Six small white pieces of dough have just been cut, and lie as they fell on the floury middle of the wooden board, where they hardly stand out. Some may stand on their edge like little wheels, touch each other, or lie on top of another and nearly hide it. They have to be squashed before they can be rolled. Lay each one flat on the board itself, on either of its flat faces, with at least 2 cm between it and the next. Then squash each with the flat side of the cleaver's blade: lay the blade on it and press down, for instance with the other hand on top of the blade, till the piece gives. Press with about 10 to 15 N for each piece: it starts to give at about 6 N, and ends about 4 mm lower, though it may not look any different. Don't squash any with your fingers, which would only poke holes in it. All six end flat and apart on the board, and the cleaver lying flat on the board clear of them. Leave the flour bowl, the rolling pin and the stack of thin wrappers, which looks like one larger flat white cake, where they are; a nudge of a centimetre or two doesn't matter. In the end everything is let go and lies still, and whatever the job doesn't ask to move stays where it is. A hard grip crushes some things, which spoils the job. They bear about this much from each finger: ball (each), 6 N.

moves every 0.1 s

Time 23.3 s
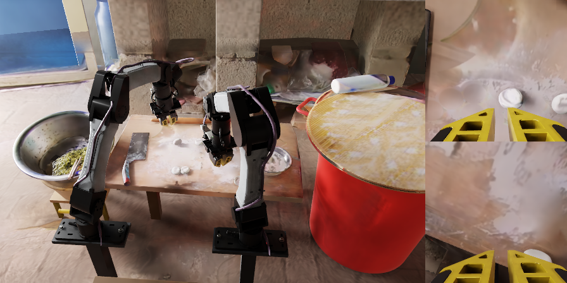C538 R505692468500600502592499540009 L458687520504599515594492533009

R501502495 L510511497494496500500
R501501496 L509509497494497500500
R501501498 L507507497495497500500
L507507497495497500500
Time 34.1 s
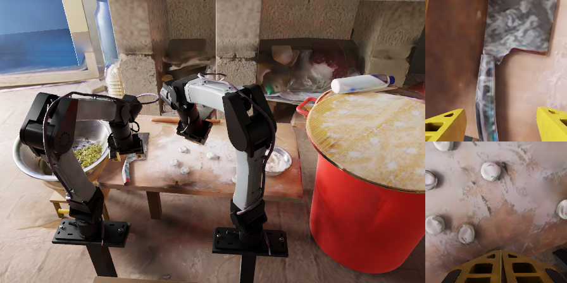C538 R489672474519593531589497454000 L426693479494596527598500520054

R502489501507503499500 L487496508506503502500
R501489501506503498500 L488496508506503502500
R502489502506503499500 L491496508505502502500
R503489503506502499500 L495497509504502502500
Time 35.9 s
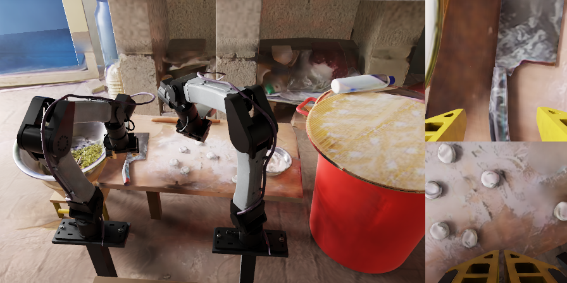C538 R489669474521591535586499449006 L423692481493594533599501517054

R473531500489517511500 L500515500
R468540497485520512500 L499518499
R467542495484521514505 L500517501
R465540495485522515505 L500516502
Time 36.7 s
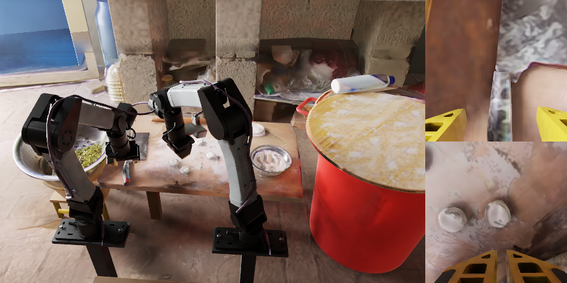C538 R472689475508599507561501420006 L422700481493594533598502517054

R476539495489515511500 L501510500
R484539496492510508500 L501510500
R491537496494506505500 L501510500
R497538494494504502500 L501510499
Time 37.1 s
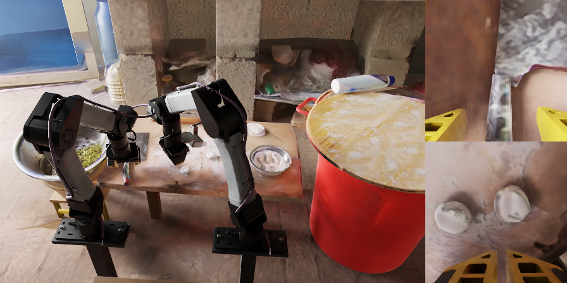C538 R467697476501600504553503415006 L422703481493594533598501517054

R503533495494503501500 L500508499
R508527496494502500500 L500506499
R514521498494502500500 L500504499
R518518500494501500500 L500504498
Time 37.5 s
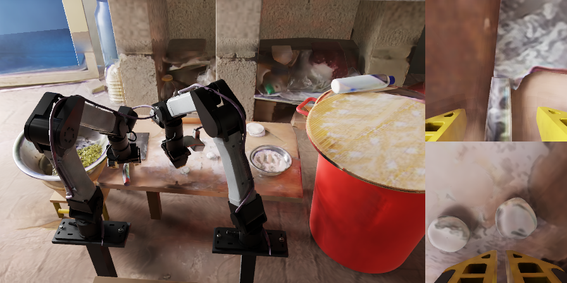C538 R468701477500600504551503414006 L422703482493594534598501517054

R521517499494500500500 L500504497
R520515498494499500500 L500504497
R518511497494498500500 L500503497
R516506497494498500500 L500502498
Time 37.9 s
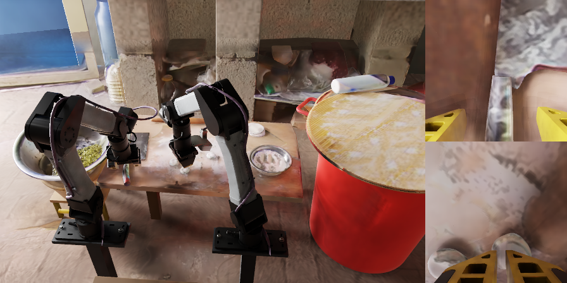C538 R475703479501600503550502413006 L422704481493594533598501517054

R511492494494496501500
R507481492494494501500
R503479491495494501500
R500475492496493502500
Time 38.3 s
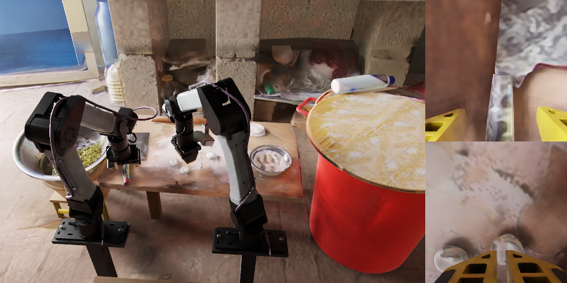C538 R477698481501600502554501416006 L422704481493594533598502517054

R501478491496492501500
R502481490495492500500
R502484490495492500500
R502486490495493501500
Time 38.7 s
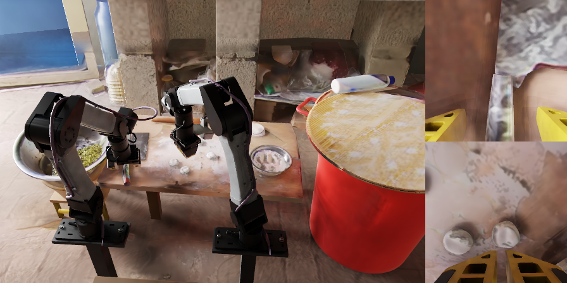C538 R477693481501600503559501419006 L422704481493594533599502517054

R502488491495494501500
R501489491495495501500
R500489492496495501500
R500490492496495501500
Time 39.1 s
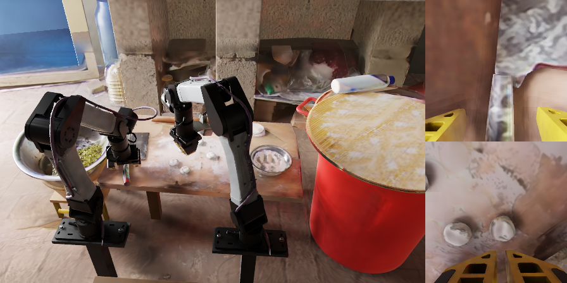C538 R477689480502600502563500422006 L422704481493594533599502517054

R500491492496496501500
R500493493496497502500
R500496493496498502500
R500498493496498502500
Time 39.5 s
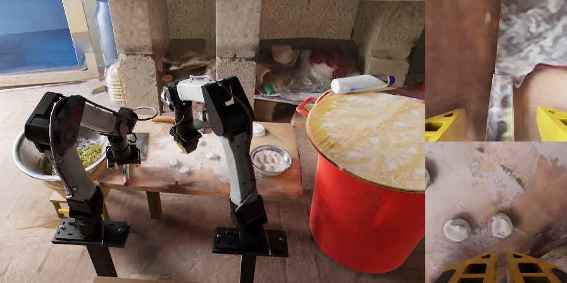C538 R477687480502600501565499424006 L422704481493594533599502517054

R499498494497499502500
R499498494497499502500
R499498495497499502500
R500499496
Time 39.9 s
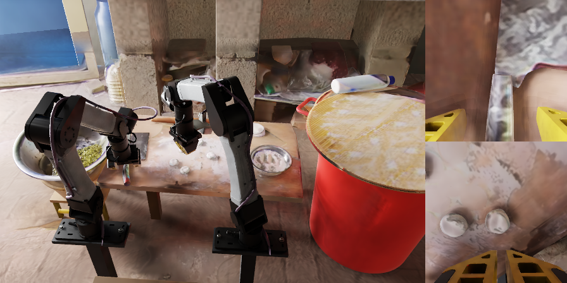C538 R477687479501600499566499424006 L422704481493594533599501517054

R500500498
hold
hold
hold
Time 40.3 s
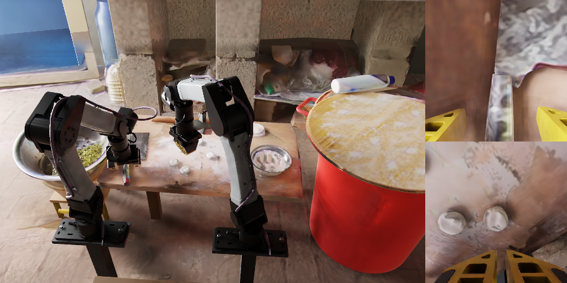C538 R477687478500600498566498425006 L422704481493594533599501517054

R501500501501501499494 L500500500500501500460
R500500501501501499494 L500500500500501500460
L500500500500501500464
L500500500500500500484
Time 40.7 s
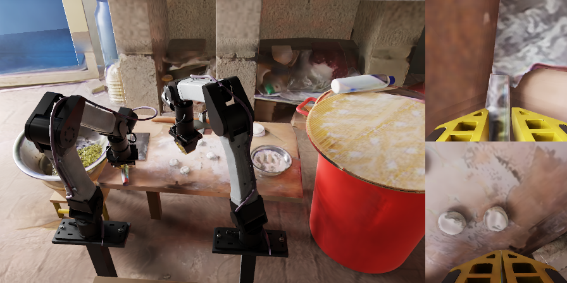C538 R477687478500600498566498425000 L422704481493594533599501517016

L500500500500500500484
L500500500500500500484
hold
L500494500
L500488500
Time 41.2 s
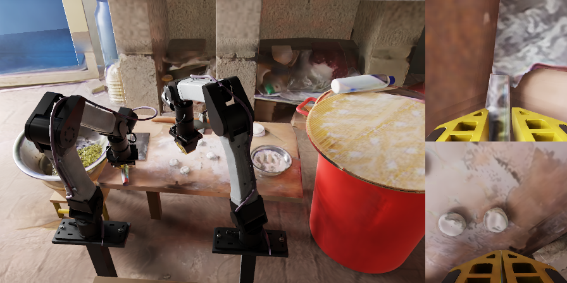C538 R477687478501600498565498424000 L422704481493594533599501517016

L500477500
L501465502
L501456503
L502451507504500499490
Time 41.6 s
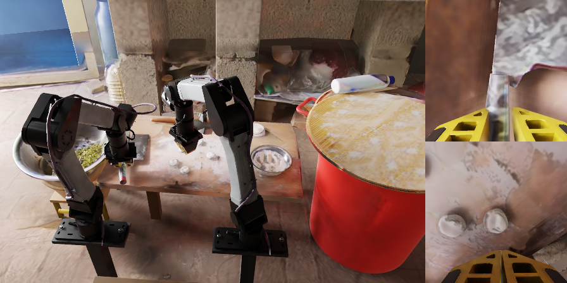C538 R478687478501600499565498424000 L422700478492596527599504516016

R505500498 L510458507506503499490
R510500496500499501500 L518468505507507498490
R517500492 L529478496507512498490
R524502488499497500500 L538481491507517498490
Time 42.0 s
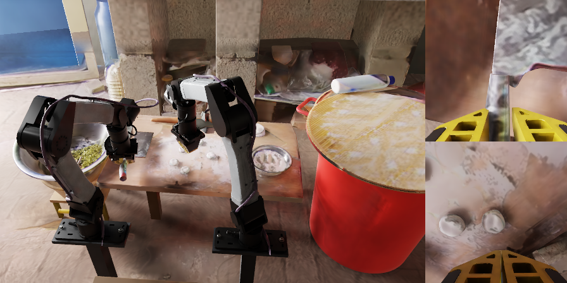C538 R480685477500600500565500424000 L426694474494596526600504507016

R524504487498497499500 L538482492508516498490
R524505487498496499500 L537485490507516497490
R524506486498495499500 L537487488506516497490
R523506487498495499500 L535487488506514497490
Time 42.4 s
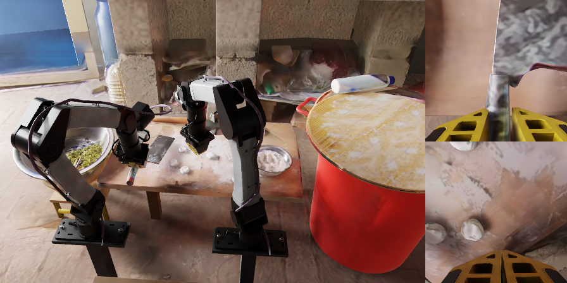C538 R488685474500600500565500424000 L437693468499597526599504486016

R524505487498495500500 L537486488506515497490
R524506487498495500500 L539486487506515496490
R523506487498495500500 L537486489506514495490
R522506486498495500500 L539486489506514495490
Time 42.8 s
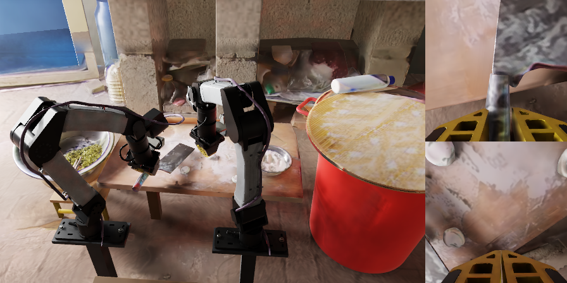C538 R495684471500600500566500425000 L447693460504597525594505466016

R522506486498495500500 L542485489506514494490
R522506486498495500500 L542485490506513494490
R523506486498495500500 L545484490505514494490
R523506486498495500500 L548483491505514493490
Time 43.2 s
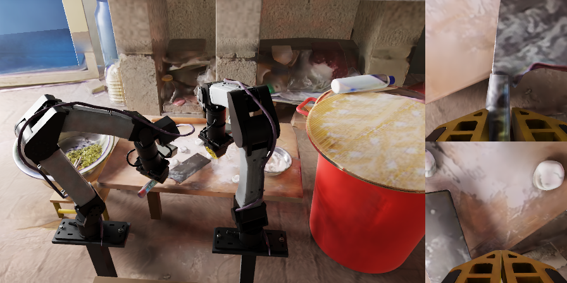C538 R502684469500600501567500426000 L454693453506597523587506451016

R521507486498495500500 L548481492505513492490
R521507486497495500500 L549481491505514492490
R520507486497495500500 L548482492505513491490
R519507487497495500500 L547482492505513491490
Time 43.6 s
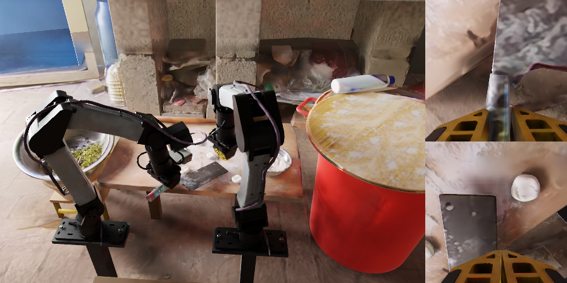C538 R510684466500600502568501427000 L465693446510597520576506436016

R515507487497495500500 L542482495504510491490
R509513489497495500500 L535487500504507491490
R505518490496495500500 L530491504504504491490
R504522492496496500500 L526495505505502491490
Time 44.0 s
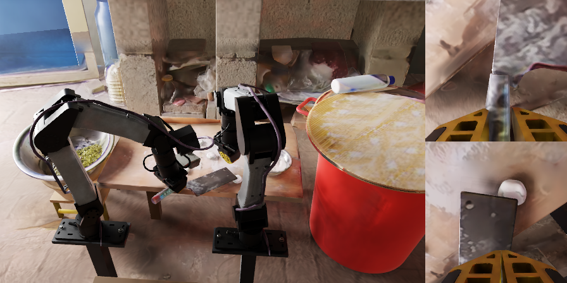C538 R513685463500600501570500429000 L470694444511598519571505430016

R503520495497497500500 L525495505505502491490
R502519497 L523496504504502491490
R502518497 L521498504504501492490
R502519496 L519499504504501492490
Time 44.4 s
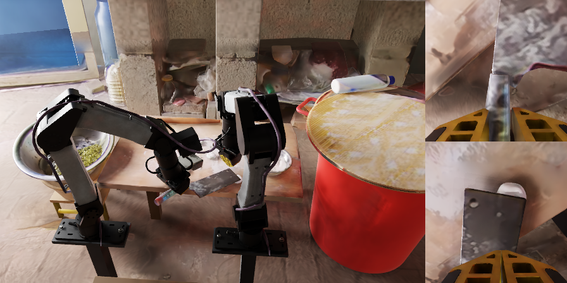C538 R513688463500600501571501429000 L472695444514597519570504429016

R502519495497498500500 L519499503504501493490
R502517495497498500500 L518498503503501493490
R502514496497498500500 L516496503503501494490
R501512496497499500500 L514495503503501494490
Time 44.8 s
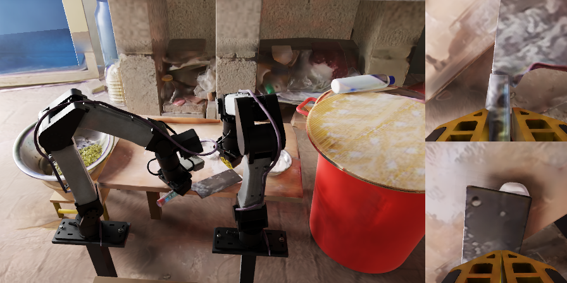C538 R514690463500600502571501429000 L473696444515597520570504429016

R501512496497499500500 L513494502503501495490
R501512495496498500500 L513494502503501495490
R501511494496499500500 L513494502503501495490
R501509495496499500500 L512494503502500495490
